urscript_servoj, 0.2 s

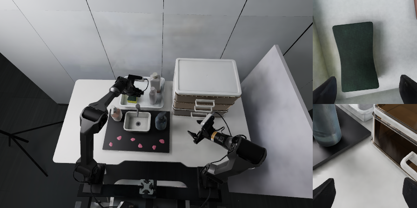R joints -27 94 -16 -89 -52 19, 256 -237 98, 54 63 -56, 76 -65 0, 81. L joints -19 127 -99 1 51 -10, 476 140 83, 26 -8 -96, -19 -98 3, 74. Camera -86 -45 1047, 46 3 -89, 4 -100 -1
servoj([-0.4777, 1.6451, -0.2816, -1.5472, -0.9130, 0.3368]) # right
rq_move(48) # right
servoj([-0.3241, 2.2155, -1.7310, 0.0198, 0.8898, -0.1662]) # left
rq_move(65) # left

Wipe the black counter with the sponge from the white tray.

rq_move(47) # right
servoj([-0.3193, 2.2447, -1.7744, 0.0644, 0.9139, -0.2326]) # left
rq_move(63) # left
